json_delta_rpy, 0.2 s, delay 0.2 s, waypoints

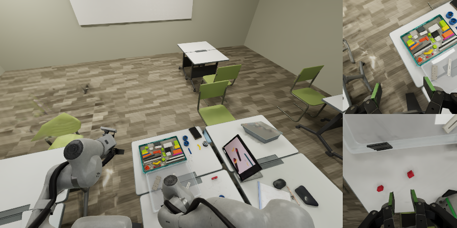R 103 -7 100, -28 -8 -96, 38 -92 -4, 38. L 351 356 395, 49 -1 -87, -2 -100 -1, 88. Camera -55 5 1137, 70 4 -71, 7 -100 1

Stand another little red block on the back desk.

{"right": {"position": {"x": -47.3, "y": 30.3, "z": -19.4}, "rotation": {"roll": -0.6, "pitch": -1.3, "yaw": 11.7}, "grip": 0.43}}
